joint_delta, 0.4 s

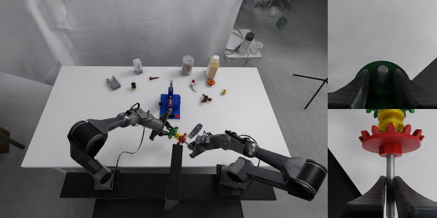R joints 58 60 -21 25 30 -22, 124 -113 97, 20 49 -85, 74 -65 -19, 10. L joints -38 92 -46 -68 36 -23, 210 -9 97, 3 -69 -72, 62 -55 56, 26. Camera -173 38 927, 52 -2 -85, -1 -100 2

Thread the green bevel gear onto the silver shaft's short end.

R503501499497496507490 L498499499504503498515
